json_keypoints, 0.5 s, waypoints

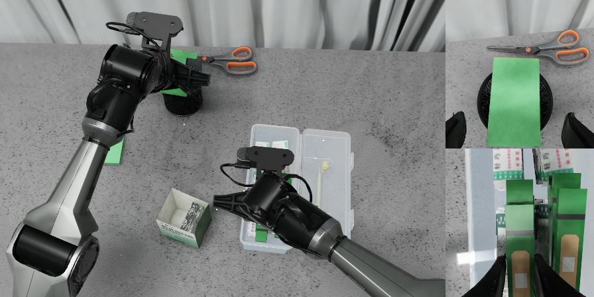R 290 -37 55, 31 -2 -95, -7 -100 0, 19. L 513 137 163, 66 -10 -75, -15 -99 0, 75. Camera 3 5 859, 45 4 -89, 4 -100 -2
{"right": {"points": [252.9, -35.1, 169.4, 291.8, -17.8, 55.5, 289.1, -56.9, 55.4]}, "left": {"points": [434.1, 148.7, 253.3, 505.7, 89.9, 163.4, 519.8, 184.0, 163.4]}}

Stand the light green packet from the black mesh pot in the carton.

{"right": {"points": [252.8, -34.1, 169.1, 292.2, -9.5, 55.1, 288.5, -63.5, 55.1]}, "left": {"points": [433.9, 148.4, 253.4, 505.6, 90.0, 163.6, 519.5, 183.4, 163.6]}}
